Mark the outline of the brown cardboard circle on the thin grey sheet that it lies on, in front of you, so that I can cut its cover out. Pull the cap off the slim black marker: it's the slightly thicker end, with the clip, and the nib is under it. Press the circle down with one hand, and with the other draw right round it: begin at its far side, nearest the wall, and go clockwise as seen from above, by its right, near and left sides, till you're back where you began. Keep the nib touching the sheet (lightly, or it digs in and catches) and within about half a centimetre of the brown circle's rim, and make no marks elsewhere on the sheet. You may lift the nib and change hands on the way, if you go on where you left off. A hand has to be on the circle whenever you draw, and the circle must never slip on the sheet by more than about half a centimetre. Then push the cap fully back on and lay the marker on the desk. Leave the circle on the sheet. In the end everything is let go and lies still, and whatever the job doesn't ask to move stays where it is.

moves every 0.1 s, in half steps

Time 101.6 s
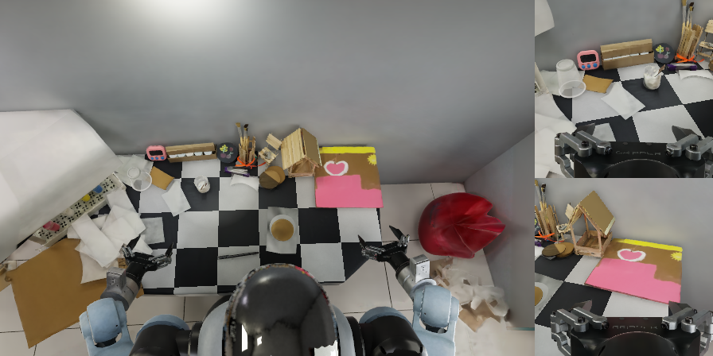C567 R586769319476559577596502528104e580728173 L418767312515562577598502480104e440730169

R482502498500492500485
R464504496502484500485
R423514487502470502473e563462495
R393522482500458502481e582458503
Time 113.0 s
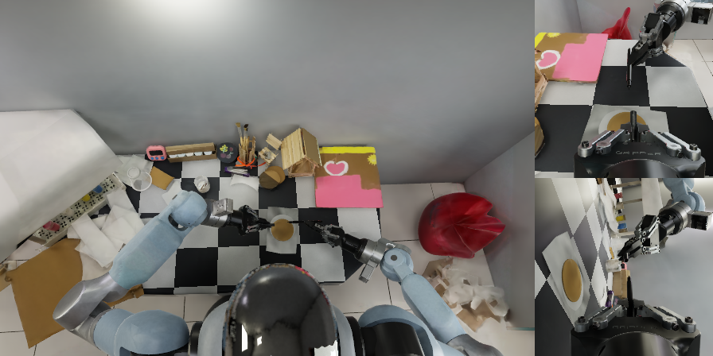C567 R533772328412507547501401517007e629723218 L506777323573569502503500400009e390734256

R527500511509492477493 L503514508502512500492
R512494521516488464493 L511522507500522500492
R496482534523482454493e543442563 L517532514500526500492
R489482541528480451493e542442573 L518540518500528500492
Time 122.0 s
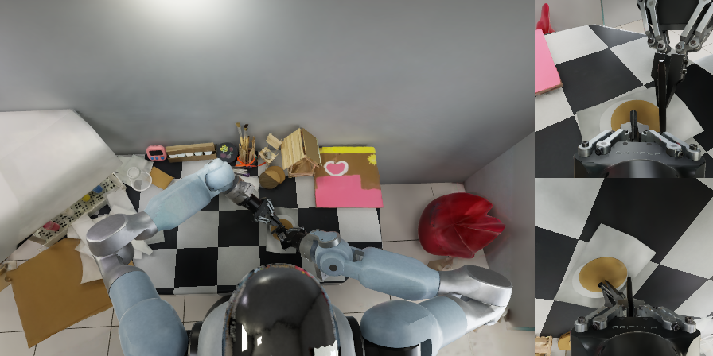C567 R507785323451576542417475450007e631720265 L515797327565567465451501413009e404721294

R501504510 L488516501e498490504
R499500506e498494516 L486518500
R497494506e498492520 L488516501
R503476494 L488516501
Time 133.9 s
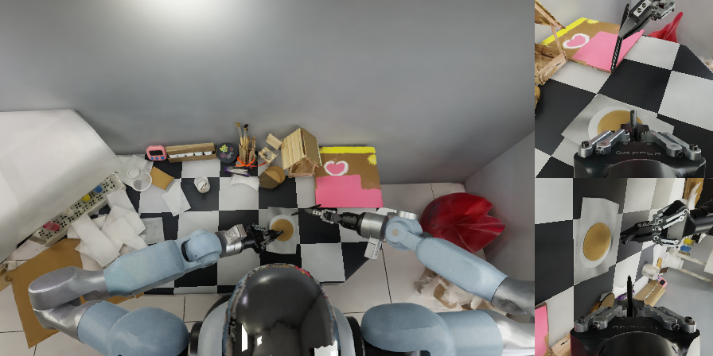C567 R531766334417542537450414487008e645685250 L513786320570566526536499407009e379716262

R499514474474518549493 L469460529504530504492
R495524475474518549493 L471464523504530504492
R493532475474518549493 L473468523504528504492
R495532477477518544493 L480474520502526504492
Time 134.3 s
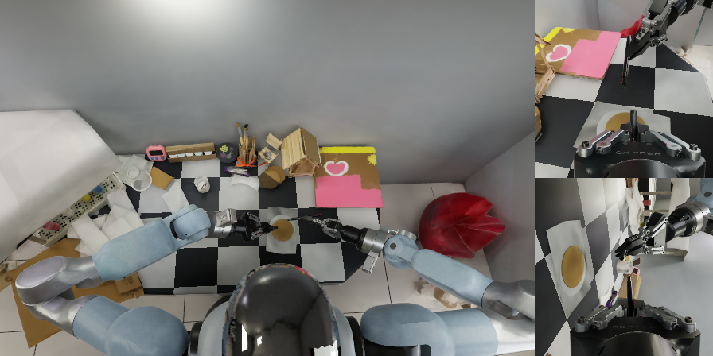C567 R530768330411518542484402508008e644692251 L508779322573568510514500401009e378709266

R496532481480514536493 L484480518502522504492
R495522487485510524493e491544493 L490488515502514502492
R497514494490506515493e493532491 L493492511500508500492
R500502500497504508493 L497498506
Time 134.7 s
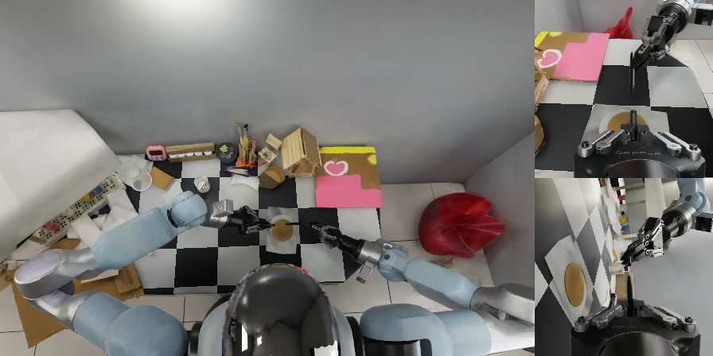C567 R530773327412508546500402518008e643700251 L506777323573569503504500400009e378707270

R500500504 L499500508e501490510
R499498506 Le499492508
R499496506 L500500504
R499496506 L500500504
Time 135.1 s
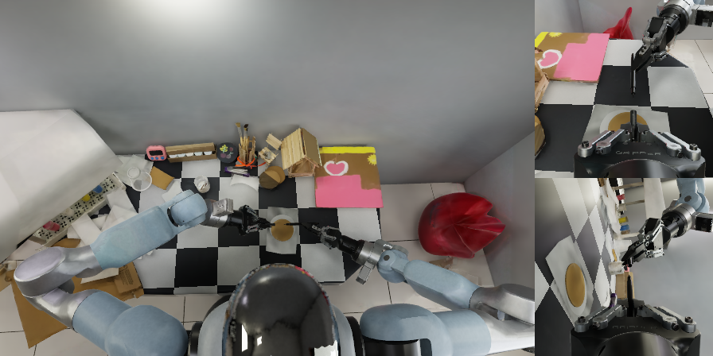C567 R530773327412508547501402518008e643700251 L506777323573568503504500400009e378706271

R499496506 L500500504
R500498504 L500500504
hold
hold
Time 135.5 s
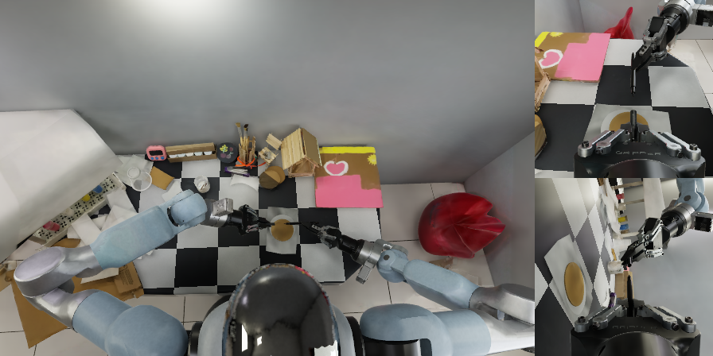C567 R530773327412507547501402517008e642701251 L506777324573569503504500400009e378706271

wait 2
R498498500
R498498498
R494498497
R490498497
R488498497
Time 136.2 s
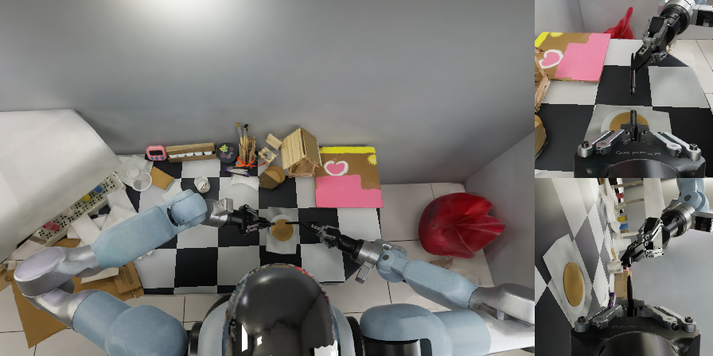C567 R529772327412507547501401517008e642701251 L506777324573569503504500400009e378706271

R488498497
R490498497
R490498497
R488498497
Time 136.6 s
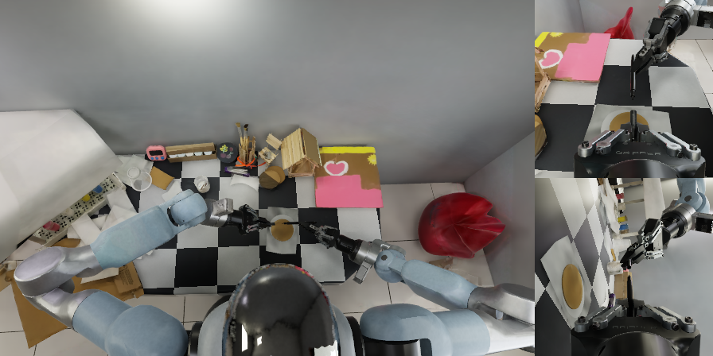C567 R528772327412507547501401517008e642702251 L506777324573569503504500400009e378706271

R484498496
R474498497
R466498496
R464498496 Le499490506
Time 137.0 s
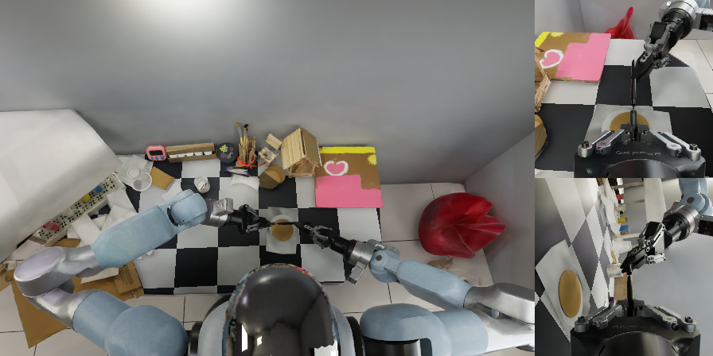C567 R523772327412507547501401517008e641704252 L506777324573569503505500400009e378706271

R466498498 Le499488506
R470498497 L502498496
R475496493 L505494494
R479496490 L511492493
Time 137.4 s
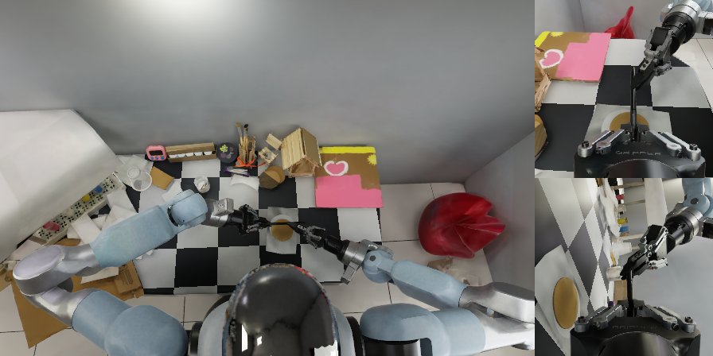C567 R518772327412508548501401517008e640706252 L506777324572569504505500400009e378705271

R480494486 L517488490
R482492484 L519486488
R484492484 L519484490
R484492484 L519484490
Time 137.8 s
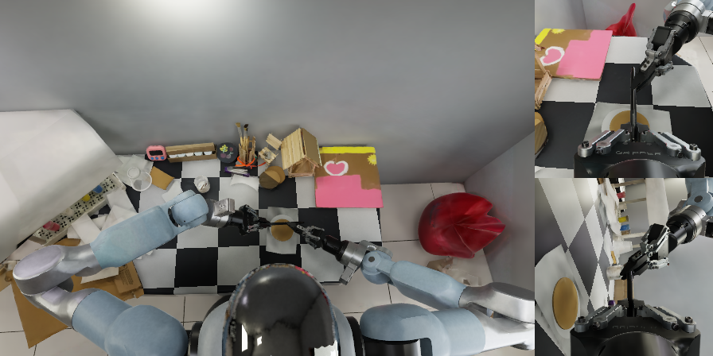C567 R518772327413508549500401517008e640707252 L506777324571570504506500400009e378705271

R484492484 L519486490
R487494486 L515490492
R491496491 L511492493
R493496491 L509494495
R494498495 L504496498
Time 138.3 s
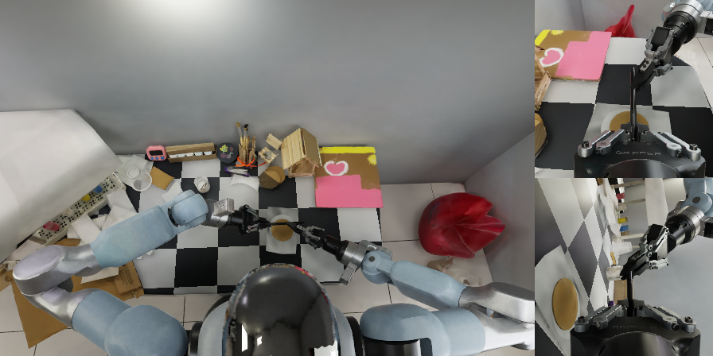C567 R518772327413508548501401517007e640707252 L506776324572569504505500400009e378705271

R498500498 L502500500
R500500500 L498502502
R502502500 L498502502
hold
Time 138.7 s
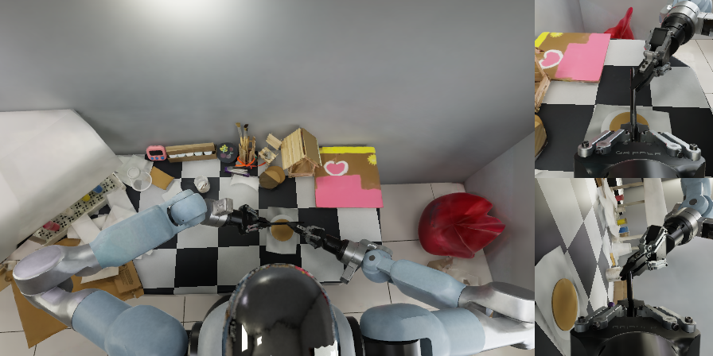C567 R518772327412507547501402517007e640707252 L506776324573569503504500400009e378705271

hold
hold
hold
hold
hold
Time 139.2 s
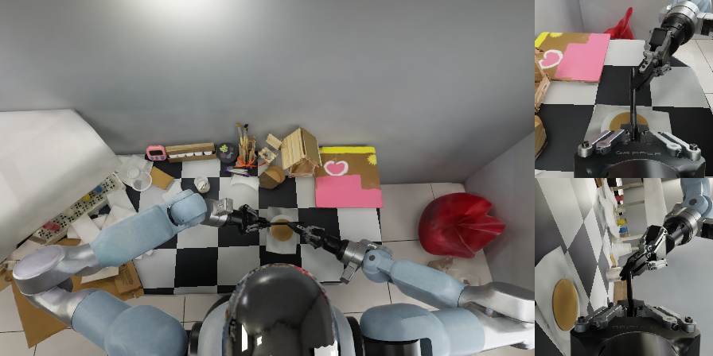C567 R518772327412507547501402517007e640707252 L506777324573568503504500400009e378704271

L498502502500500500515
L498502502500500500515
L498500502500500502513
hold
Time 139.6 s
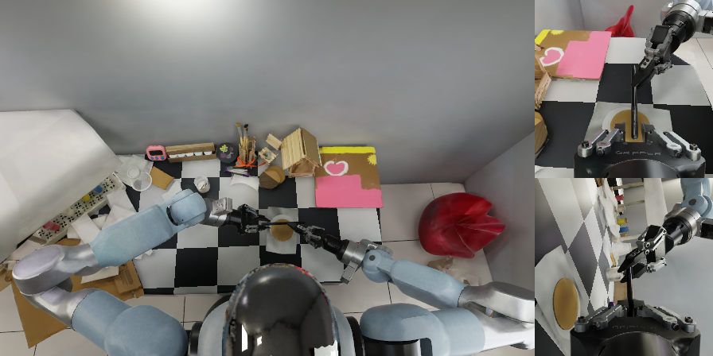C567 R518773327412507547501402517007e640707252 L505777324572569503505500400022e378704271

L504496498
L504498498
L502500498
L494494499502500500519
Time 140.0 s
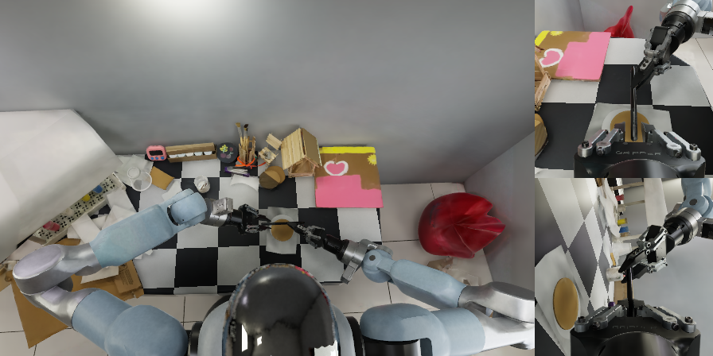C567 R518773327412507547501402517007e640707252 L505777324572569503504500400025e378704271

L488488499500500500519
R494498497496498500493 L468472500500500500528
R489498495492498499493 L454460501502500500518
R475496487474498499493 L431452502502498500527
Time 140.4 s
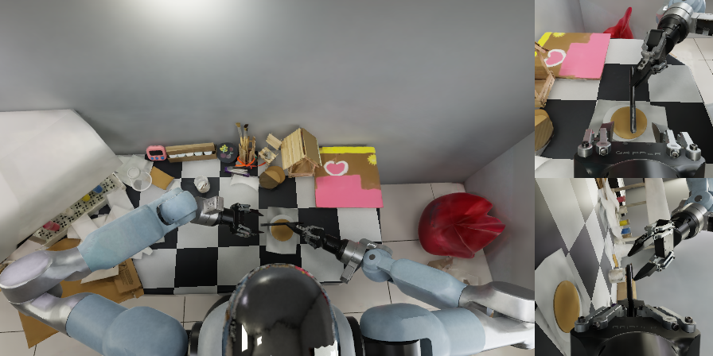C567 R517773326412511546500403524007e641706253 L498771323572569503504500400057e374699266

R464496480458498497493 L422450499500500500518
R447488470450496496493 L409460504502498500519
R438488465446494498493 L409470504502498500510
R430486460444494500493 L417486501500498500506
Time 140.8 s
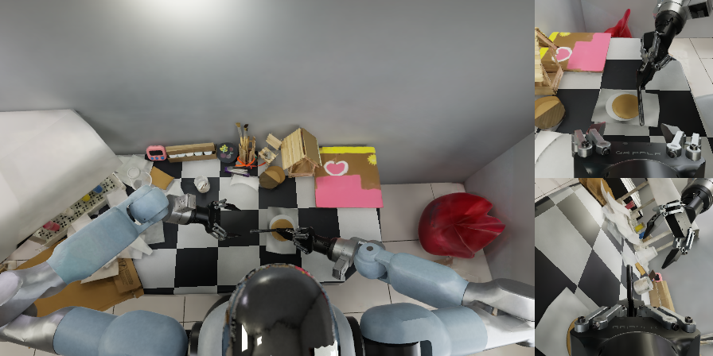C567 R508775321412531536496419559007e641704254 L481764322573569503503500400078e369690254

R430490462444496498493 L429492506
R428502461446494498493 L447498504
R428512463446494498493e469562527 L461500506e497498477
R433534466444496496493e458576529 L479500504e499504488
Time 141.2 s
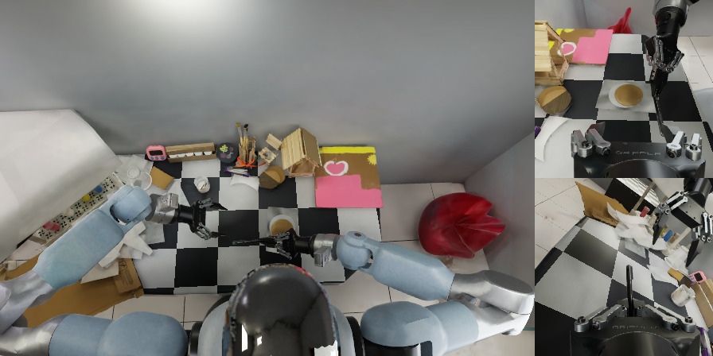C567 R494779313412545517491450586007e636713260 L472763322573569503504501400079e368687249

R437550469442498495493 L488502503
R449564474444498496493 L494502501
R456566481446496496493 L496500502
R471566487456498495493
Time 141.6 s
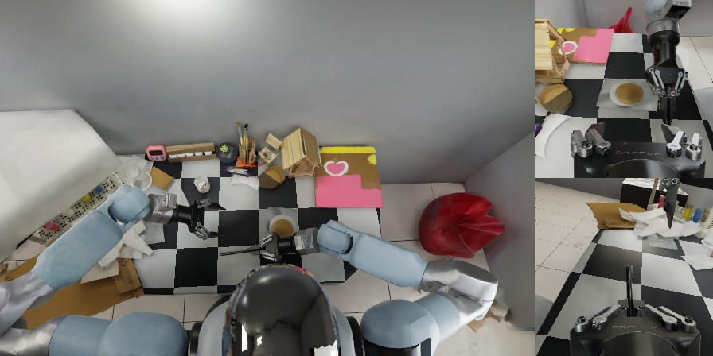C567 R483790306413550496488487598007e626726267 L471763322573569503504501400079e368687248

R478556495468500496493
R491546495480500496493
R496538500492500497493e480524498
R500526498e489518493
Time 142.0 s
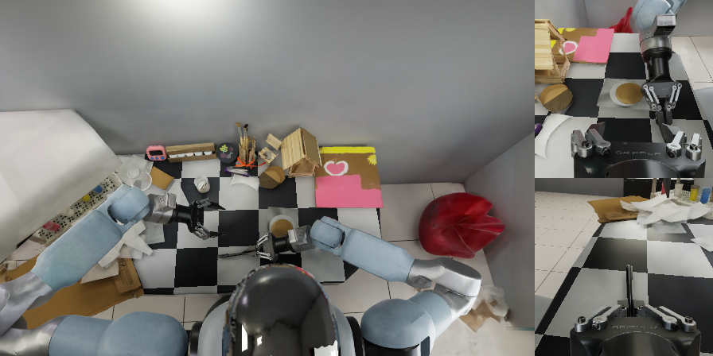C567 R481799306414551490488498599007e621731270 L471763323573569503504501400079e368687248

R498516496
R498508498
R498504498
hold
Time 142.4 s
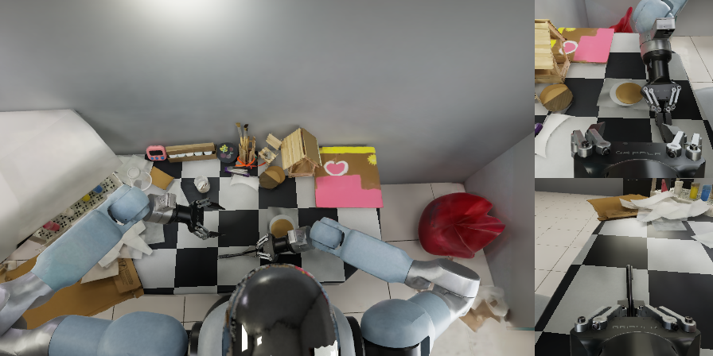C567 R481800306414551490488498599007e621732269 L471763323573569503504501400079e368687248

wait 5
R500500500500500500514
R500498500500500500513
R504488500500500500531
R506478501500500500523
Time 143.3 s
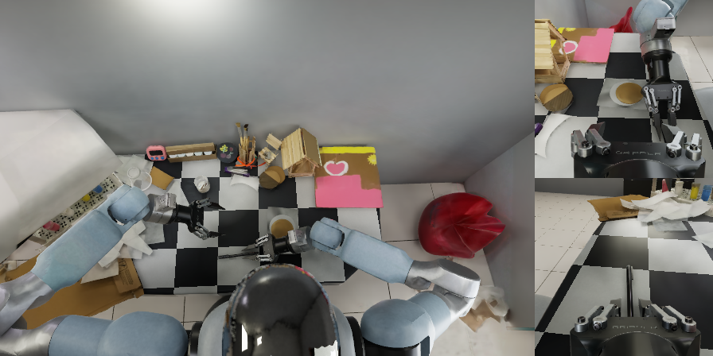C567 R481799305414551490488499599030e622731269 L471763323573569503504501400079e368687248

R520440504500500500535
R530406505500500500524
R527406509502500502515
R518424502
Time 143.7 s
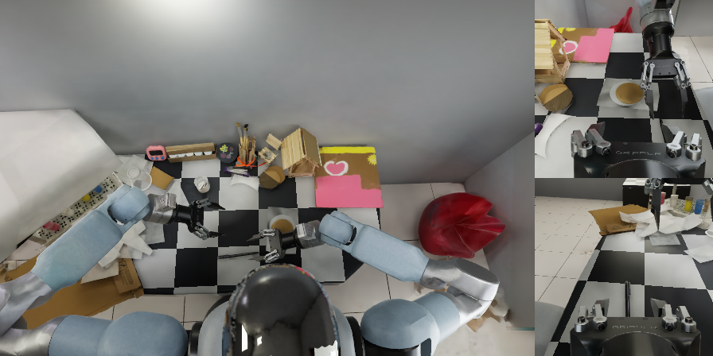C567 R487785306414550490488500599059e627725268 L471763323573569503504501400079e368687248

R510462499e509490491
R502484500e501502492
R498498496
R498496498
